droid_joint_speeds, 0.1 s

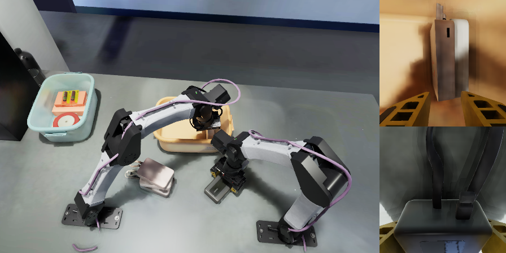R joints 46 98 55 -49 -10 83, 166 -128 16, -15 9 -98, -61 -79 2, 71. L joints -50 129 119 -58 -6 -55, 352 -52 113, 32 -21 -92, 7 -97 25, 34. Camera -177 5 863, 57 2 -82, 8 -100 3

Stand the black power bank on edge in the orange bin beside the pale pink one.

[0.00, 0.00, 0.00, 0.00, 0.00, 0.00, 0.68, 0.01, -0.39, -0.19, -0.03, 0.19, 0.07, 0.64]
